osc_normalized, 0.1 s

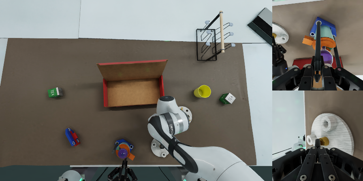R 247 -167 34, -79 -5 -61, 61 3 -79, 0. L 200 46 169, 52 -8 -85, 10 99 -3, 13. Camera 458 11 882, 15 -2 -99, 1 -100 2

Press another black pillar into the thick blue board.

[0.000, 0.000, 0.000, 0.000, 0.000, 0.000, 1.00, 0.000, 0.000, 0.000, 0.000, 0.000, 0.000, 0.32]
